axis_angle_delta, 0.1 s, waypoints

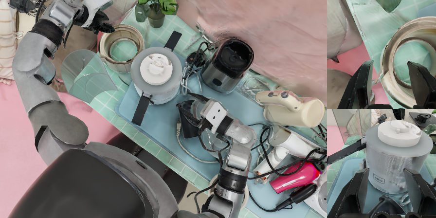R 247 4 145, 1 96 -28, 100 1 7, 41. L 319 343 101, 46 -24 -86, -40 -92 4, 39. Camera 100 -26 765, 15 11 -98, 59 -81 0

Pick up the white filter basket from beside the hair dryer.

right position: -5.1 -1.8 2.2; rotation: 0.86 0.24 -0.46 24.8; gripper: 4.0
left position: 0.1 0.0 0.0; rotation: 0.35 0.52 0.78 0.5; gripper: 4.0
